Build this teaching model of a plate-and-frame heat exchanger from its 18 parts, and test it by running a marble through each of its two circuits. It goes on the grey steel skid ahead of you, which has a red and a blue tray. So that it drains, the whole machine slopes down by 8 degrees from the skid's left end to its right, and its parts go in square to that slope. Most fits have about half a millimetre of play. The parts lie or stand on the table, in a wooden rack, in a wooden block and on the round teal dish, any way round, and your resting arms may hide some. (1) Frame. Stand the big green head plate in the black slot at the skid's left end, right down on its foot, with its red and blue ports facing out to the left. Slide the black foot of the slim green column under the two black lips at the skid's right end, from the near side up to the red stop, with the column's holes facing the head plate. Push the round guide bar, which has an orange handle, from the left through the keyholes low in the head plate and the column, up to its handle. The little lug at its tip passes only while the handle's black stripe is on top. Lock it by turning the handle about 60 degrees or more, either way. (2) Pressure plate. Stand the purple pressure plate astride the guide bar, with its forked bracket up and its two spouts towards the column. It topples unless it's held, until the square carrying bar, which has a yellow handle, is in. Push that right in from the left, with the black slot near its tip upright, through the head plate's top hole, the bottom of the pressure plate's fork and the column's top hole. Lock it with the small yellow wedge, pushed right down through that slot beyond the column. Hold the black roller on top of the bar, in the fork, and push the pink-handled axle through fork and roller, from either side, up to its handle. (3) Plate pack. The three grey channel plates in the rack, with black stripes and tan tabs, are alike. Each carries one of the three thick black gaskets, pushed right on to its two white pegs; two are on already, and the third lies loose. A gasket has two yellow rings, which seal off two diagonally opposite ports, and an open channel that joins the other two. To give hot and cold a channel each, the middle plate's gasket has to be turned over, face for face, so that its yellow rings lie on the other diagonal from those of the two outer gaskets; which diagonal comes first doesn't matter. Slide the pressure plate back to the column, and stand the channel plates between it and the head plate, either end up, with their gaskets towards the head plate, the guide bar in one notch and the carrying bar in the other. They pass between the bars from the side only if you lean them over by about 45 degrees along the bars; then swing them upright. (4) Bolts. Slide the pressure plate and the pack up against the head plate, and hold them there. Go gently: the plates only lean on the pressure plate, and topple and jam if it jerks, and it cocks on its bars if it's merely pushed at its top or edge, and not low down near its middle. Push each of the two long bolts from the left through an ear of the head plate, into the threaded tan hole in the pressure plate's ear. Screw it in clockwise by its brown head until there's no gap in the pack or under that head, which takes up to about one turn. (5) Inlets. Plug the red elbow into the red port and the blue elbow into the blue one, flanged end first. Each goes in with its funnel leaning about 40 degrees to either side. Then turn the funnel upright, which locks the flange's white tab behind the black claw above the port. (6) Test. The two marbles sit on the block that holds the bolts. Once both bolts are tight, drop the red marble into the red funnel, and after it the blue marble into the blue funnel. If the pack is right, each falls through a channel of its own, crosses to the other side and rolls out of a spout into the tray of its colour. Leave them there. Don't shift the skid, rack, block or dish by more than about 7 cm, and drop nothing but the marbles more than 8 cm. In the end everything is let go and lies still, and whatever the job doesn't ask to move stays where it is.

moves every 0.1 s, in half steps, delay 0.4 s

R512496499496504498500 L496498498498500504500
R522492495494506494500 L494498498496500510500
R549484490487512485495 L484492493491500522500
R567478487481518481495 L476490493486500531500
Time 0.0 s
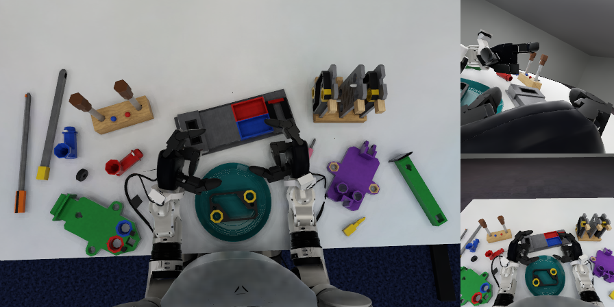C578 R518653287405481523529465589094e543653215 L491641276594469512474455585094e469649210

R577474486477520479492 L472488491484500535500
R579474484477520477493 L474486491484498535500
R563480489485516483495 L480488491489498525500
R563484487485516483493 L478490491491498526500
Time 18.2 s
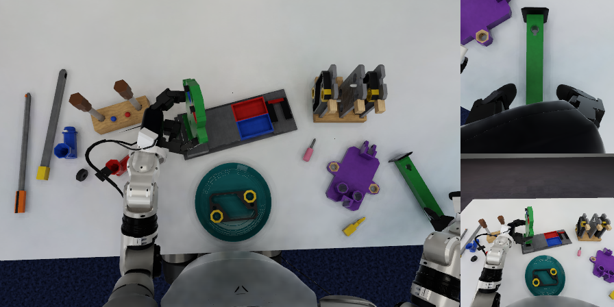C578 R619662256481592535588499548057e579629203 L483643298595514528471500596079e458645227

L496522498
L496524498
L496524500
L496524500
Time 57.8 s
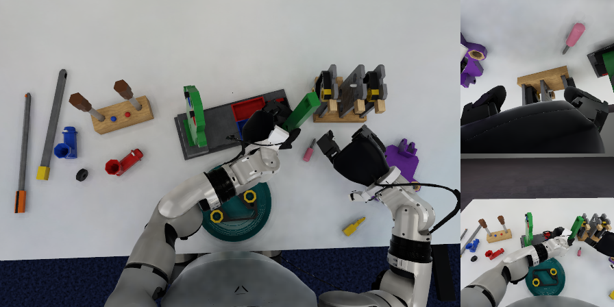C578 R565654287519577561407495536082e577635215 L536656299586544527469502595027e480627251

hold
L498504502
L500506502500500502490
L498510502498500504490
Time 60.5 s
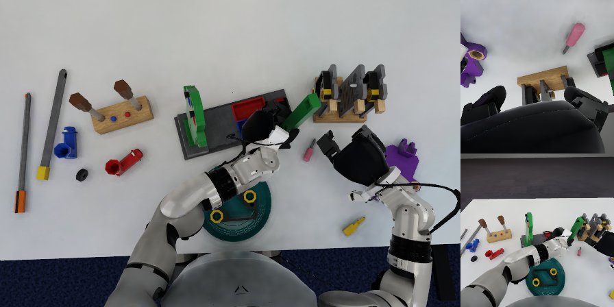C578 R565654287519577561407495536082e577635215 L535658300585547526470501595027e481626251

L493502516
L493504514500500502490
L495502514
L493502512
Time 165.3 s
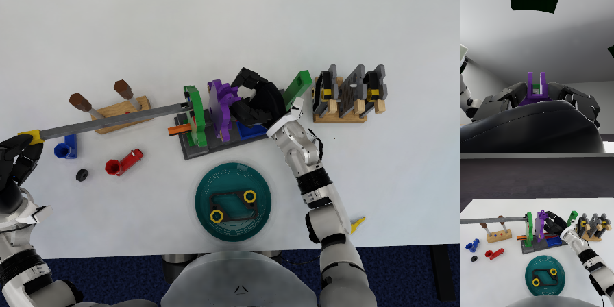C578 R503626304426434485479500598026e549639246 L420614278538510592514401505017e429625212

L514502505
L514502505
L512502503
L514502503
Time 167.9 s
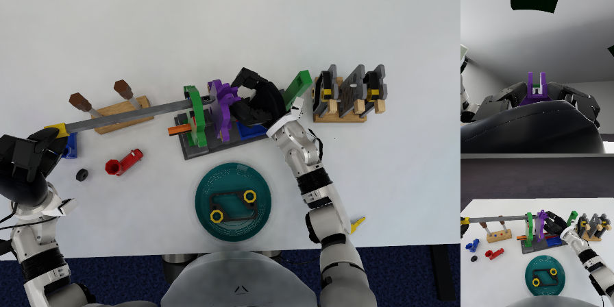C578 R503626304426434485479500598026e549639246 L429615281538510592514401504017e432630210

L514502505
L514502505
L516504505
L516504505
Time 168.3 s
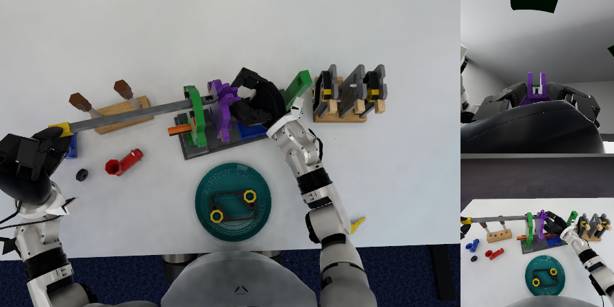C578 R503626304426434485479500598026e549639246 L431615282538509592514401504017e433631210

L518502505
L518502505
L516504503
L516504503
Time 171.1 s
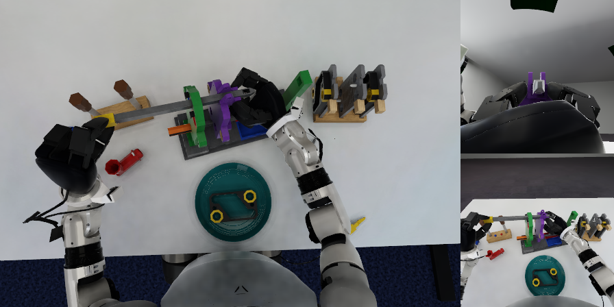C578 R503626304426434485479501598026e549639246 L447618287537510592513401505017e440638211

L522502505
L522502505
L522502505e516512507
L524502505
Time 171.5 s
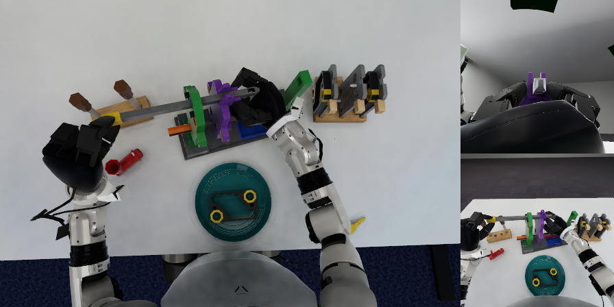C578 R503626304426434485479501598026e549639246 L450618287537510592513401505017e441639212

L520500503
L518498503
L520500505
L522502505
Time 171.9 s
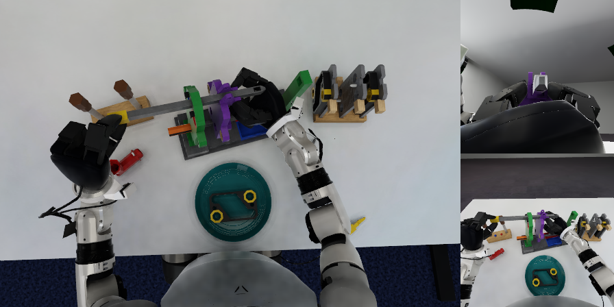C578 R503626304426434485479501598026e549639246 L452619288537510592513401505017e443640213

L524502505
L524502505
L524502505
L524502503
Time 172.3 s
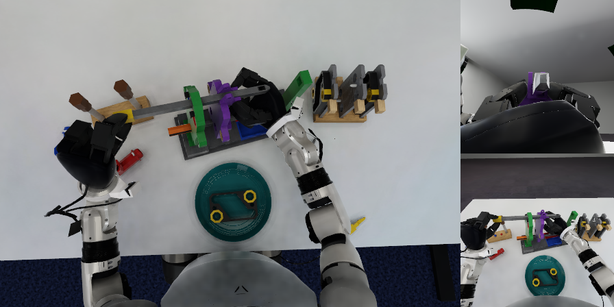C578 R503626304426434485479501598026e549639246 L454619289537510592514401505017e444642213

L524502503
L524500505
L524500505
L526502505
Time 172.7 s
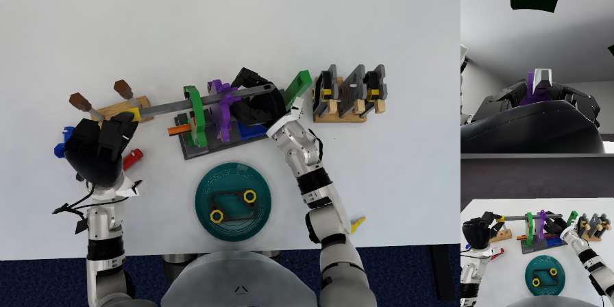C578 R503626304426434485479501598026e549639246 L457619290537510592514401505017e446642214

L524502503
L524502503
L524502503
L526500503
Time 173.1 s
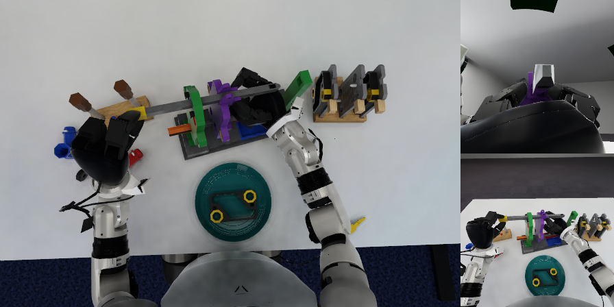C578 R503626304426434485479501598026e549639246 L459620290538510592514401505017e447643215

L526502505
L526502505
L522502503
L520500503
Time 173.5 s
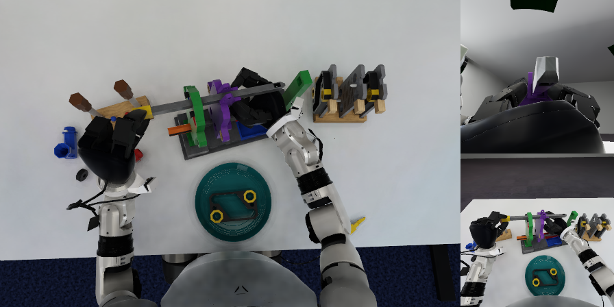C578 R503626304426434485479501598026e549639246 L462620291537510592514401505017e449644216

L518500503
L516500501
L514500501
L512500501
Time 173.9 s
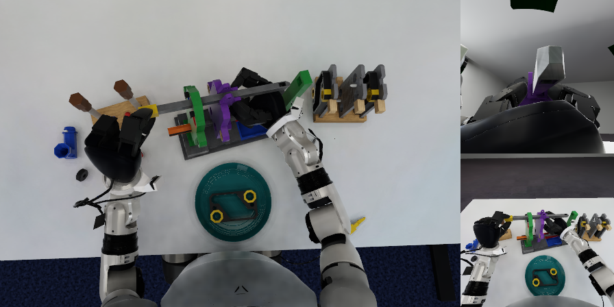C578 R503626304426434485479501598026e549639246 L464620292538510592514401505017e450644216

L512500501
L512500501
L508500500
L506500500
L504500498
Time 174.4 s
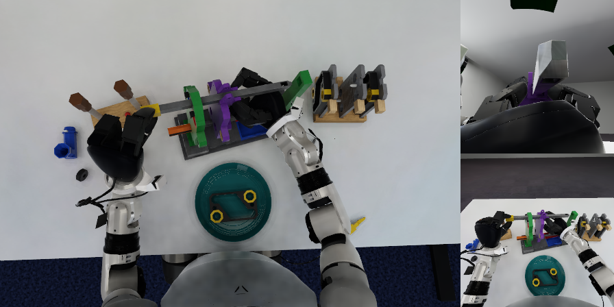C578 R503626304426434485479501598026e549639246 L465621292538510592514401505017e450644217

hold
hold
hold
hold
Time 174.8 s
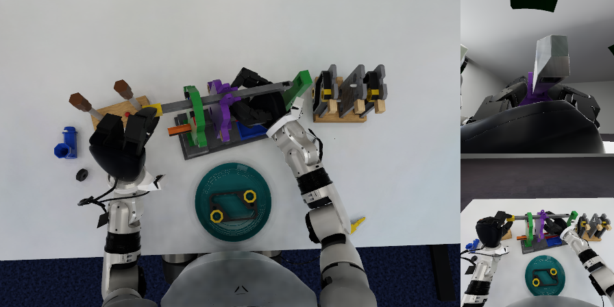C578 R503626304426434484479500598026e549639246 L466621292538510592514401505017e451645217

hold
hold
L500500500500498500490
L500500498
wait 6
L500500502
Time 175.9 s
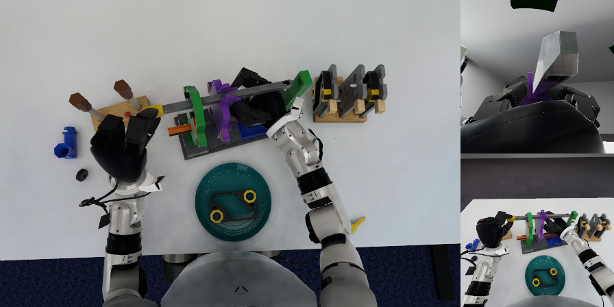C578 R503626304426434484479500598026e549639246 L466621292538510592514401505017e451645217

L504500502
L510502504
L514502505
L512502505
L512502505
L516502505
L514502505
L514502507
L518502507
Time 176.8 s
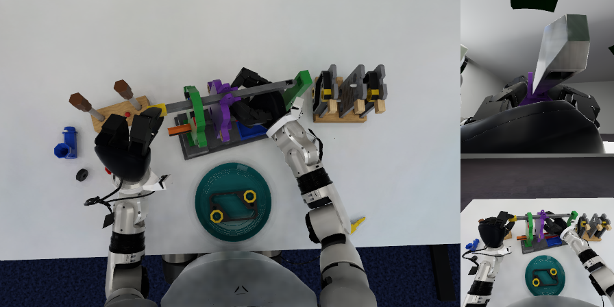C578 R503626304426434485479500598026e549639246 L468621292537510592514401505017e452645217

L516504505
L516502505
L518502507
L516502507
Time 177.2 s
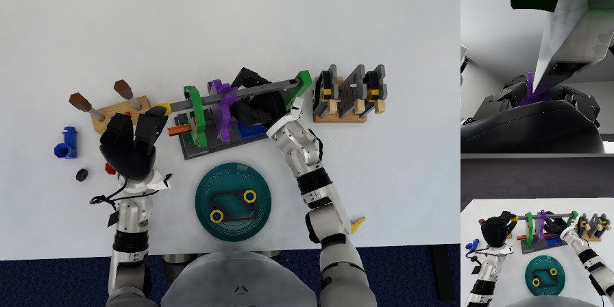C578 R503626304426434485479500598026e549639246 L470621293537510592514401505017e453646218

L516504505
L518504505
L518502505
L518502505
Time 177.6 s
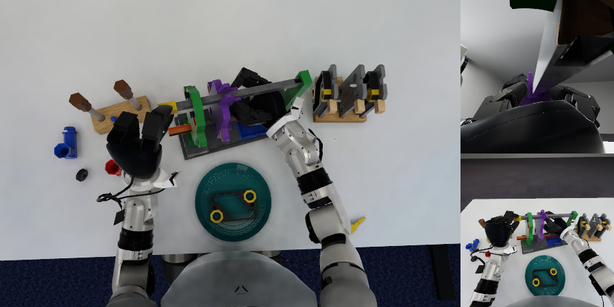C578 R503626304426434485479500598026e549639246 L472621294537510592514401505017e455646218

L518502507
L518504507
L518504505
L518504505
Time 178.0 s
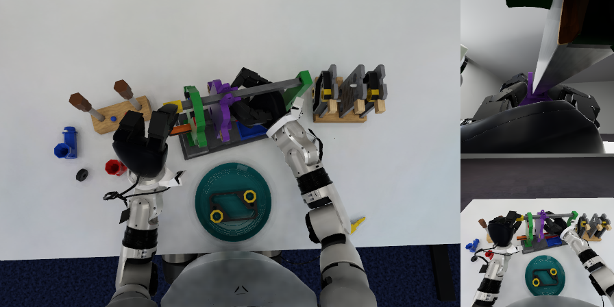C578 R503626304426434485479500598026e549639246 L474622294537510592514401505017e456646219

L514502505
L512502505
L512502503
L510502502
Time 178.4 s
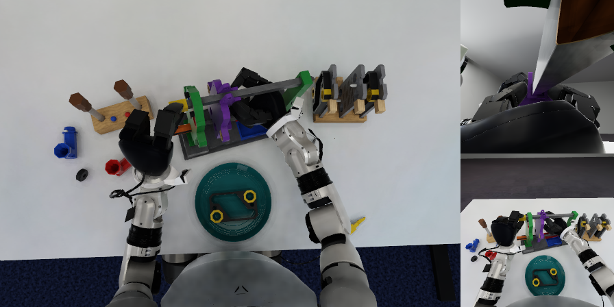C578 R503626304426434485479501598026e549639246 L477622295537510592514401505017e458647220

L508500502
L506500502
L506500502
L506500502
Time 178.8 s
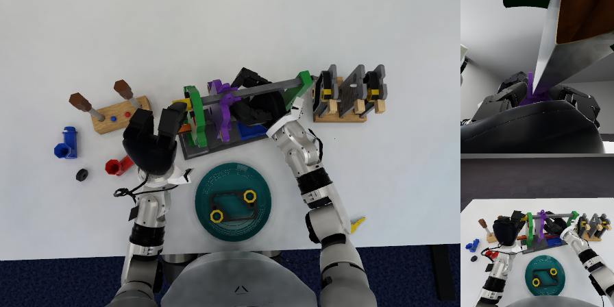C578 R503626304426434485479501598026e549639246 L478622295537510592514401505017e459647221

L506500502
L504502500
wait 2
R500500500500500500524 L500500500502500500528
R500500500500500500524 L500500500500500500528
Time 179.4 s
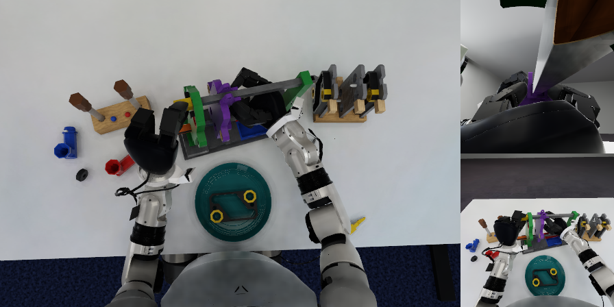C578 R503626304426434485479501598026e549639246 L479622296537510592514401505017e459647221

R500500500500500500517 L500500500500500500521
R502496500502500500513 L500500500500498500514
R502496500502500500509 L498500500500498500510
R502496502502500500507 L498500500500500500508
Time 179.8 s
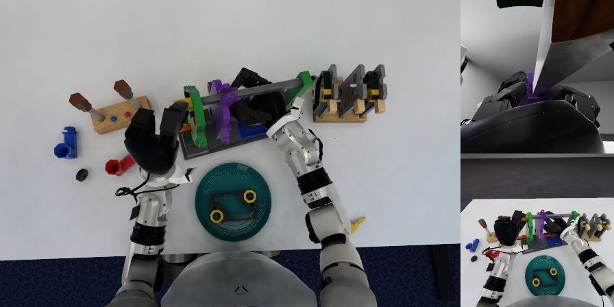C578 R503627304426434485479501598029e549639246 L479622296537510592515401505021e459647221

R500496500502500500506 L498500500500500500507
R500498500502500500506 L498500500500500498506
R500496500502500500506 L498500500500498500505
R500496500500500500505 L498500500500500500505
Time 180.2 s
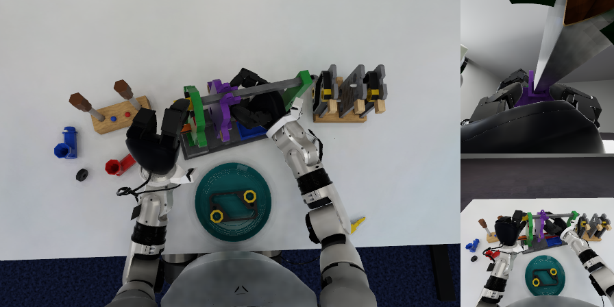C578 R503627304426434485479502598039e549639246 L479623296537510592515401505032e459647221

R500498500500500500505 L500500500500500500505
R500498500500500500505 L500500500500500498505
R500500500500500500505 L498500500500500498505
R500500500500500500505 L500500500500500500505
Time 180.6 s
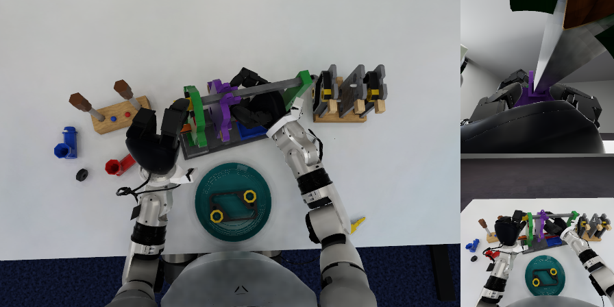C578 R503627304426435485479501598040e549639246 L479623296537510592515401505034e459647221

R504500502496500504505 L496500494500500500505
R508500502494502508505 L493500486500500500505
R518500507485502513505 L487498469500500500505
R526500509479504521505 L482496457498500500505
R530500509475502523505 L470494454494502506505
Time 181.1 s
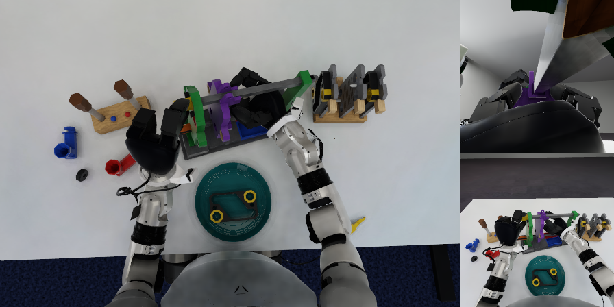C578 R503627304426435484479501598040e549639246 L479623296537510592515401505034e459647220

R532500510473504525505 L462492460489502511505
R526504505475504519505 L447494469479500517506
R522508501477506513505 L439498475473498521506
R514516493476510503505 L431500479469496523506
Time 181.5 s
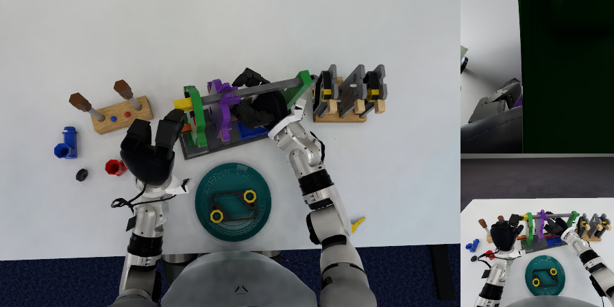C578 R506627305431428491480508598040e549640245 L476624290537512592515401507034e457647215

R511522487472514497505 L429504483467494522506
R509526482470516493505 L425508484467492520507
R507526482468516490505 L423512484467490520506
R507518476474514491500 L421518484465488520507
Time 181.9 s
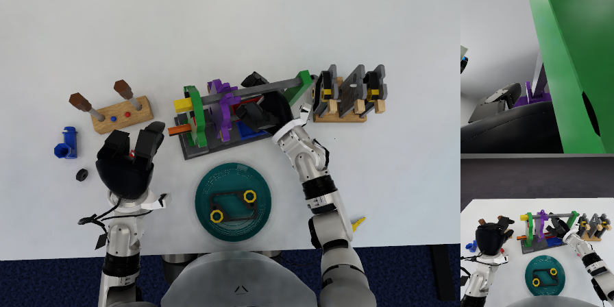C578 R510629305437423507483522596040e551642241 L465624284533532589528407523034e447643207

R507510470478514493500 L421522486465488520506
R508494460488514495500 L418530488465486520507
R508478454496512500500 L416536488465484520506
R506480468502508500500 L442524491477488513506
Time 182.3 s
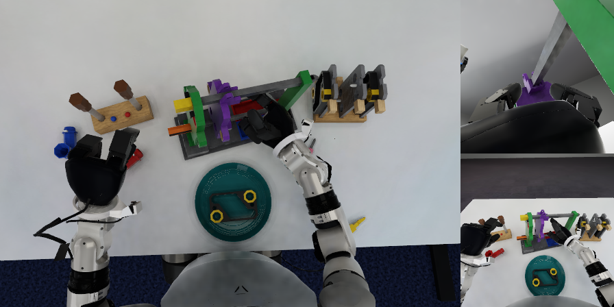C578 R511634303434429525493538592040e553645235 L455626281525552582538417542036e440637202

R508474466504508502500 L444526491479488513506
R510474456504510500500 L436536489473486517506
R508480464504508502500 L446528491479488515506
R512480465506506496500 L446530489477488515506
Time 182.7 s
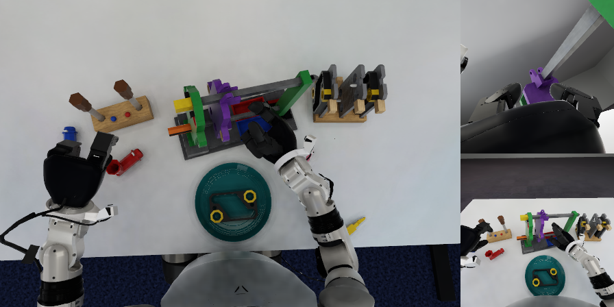C578 R512632295434433534502544590040e555648227 L442633279512572568544435562037e434630199

R518486461506506492500 L441540487473488519506
R516490467504504492500 L450532490477490517506
R524498469509496484500 L453538486475490517506
R536508468511492475500 L449548483471490521505
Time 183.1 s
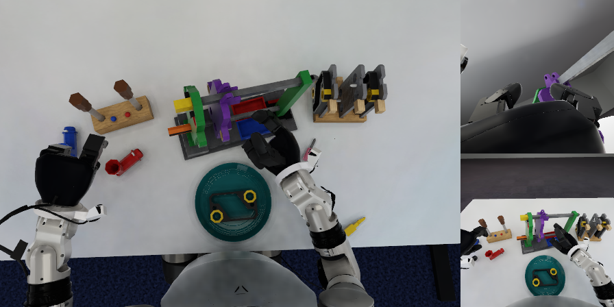C578 R514628290436432535505542591040e556649222 L436638277504581559546446571038e432627199

R546516460512486467500 L441558479467490526505
R546514462514484465500 L441562477465490528505
R548516464514482465500 L445560477465492528505
R548518466516484465500 L449556477467492528505
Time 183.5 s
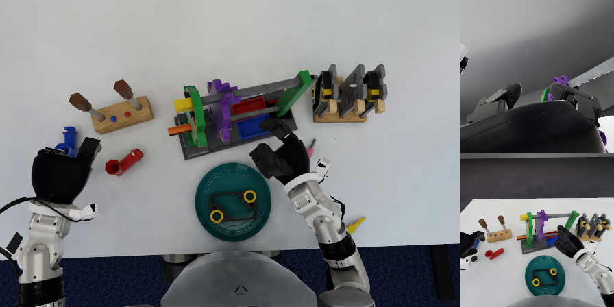C578 R517627284430436532508536593040e561647218 L429645275495588546547461579039e430624199

R550520468516484463500 L459542480475494523505
R550520470516484461500 L467528484483494517505
R551522474516484461500 L474510493491494512505
R553522477516484463500 L478500497496494508505
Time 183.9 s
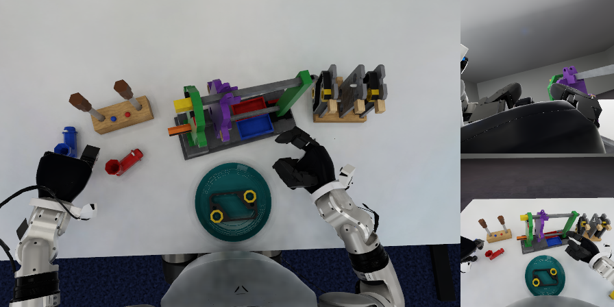C578 R526629277413453516504525597040e573639212 L421657271478594524548489587039e429623201

R553524477518486463500 L482494499500496504505
R551524476518486461500 L482494499500496504505
R551524478518486459500 L482492501502496504505
R551524480518486459500 L484492501502496504505
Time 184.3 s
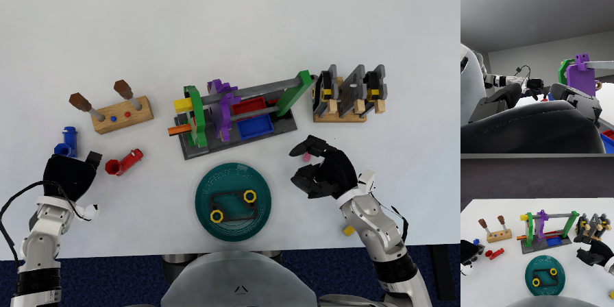C578 R533632271404474500496515599040e579631208 L419662270472595517548499588039e429623202

R551526480520486459500 L488492501502498502505
R549526478520486459500 L490492502502498502505
R547526478520486459500 L494496500500498502505
R547526476518486459500 L498498500500500500505
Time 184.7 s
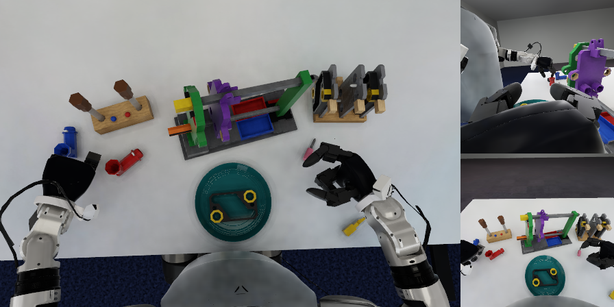C578 R539636267401494489489507599040e581626205 L419662269471595516547500588039e428623202

R547528476518486459496 L500500500500500500505
R547528476518486457500 L500500500500500500505
R545528478520486457500 L500500500500500500505
R545528476520486457500 L500500500500500500505
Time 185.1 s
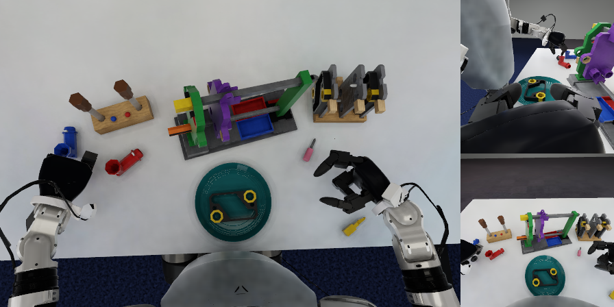C578 R546640263404518479479499598040e582623203 L417661270470594516546499589039e428622202

R545528474520486459500 L500500500500500500505
R543528474518488459500 L500500500500500500505
R541528474518488457500 L500500500500500500505
R541528474520490457500 L500500500500500500505
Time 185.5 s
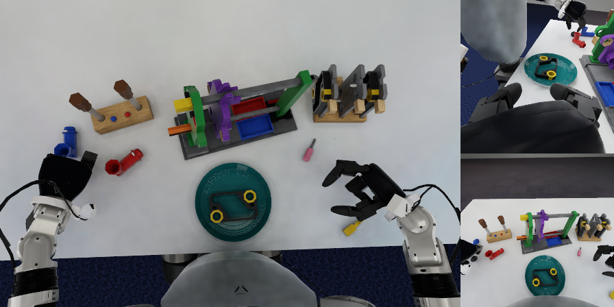C578 R552644258413543473468494595040e583621201 L417661270470594516546499589039e428622202

R541528474520490457500 L500500500500500500505
R541528472520492457500 L500500500500500500505
R540530470518492457500 L500500500500500500505
R538528470518492457500 L500500500500500500505
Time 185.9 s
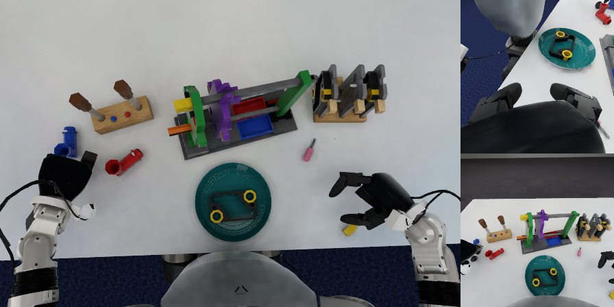C578 R558650253432568472456492589040e582620197 L417661270470594516546499589039e428622202

R536526470518492457500 L500500500500500500505
R531524471516494461500 L500500500500500500505
R527518477511496471500 L500500500500500500505
R523516479507498474500 L500500500500500500505
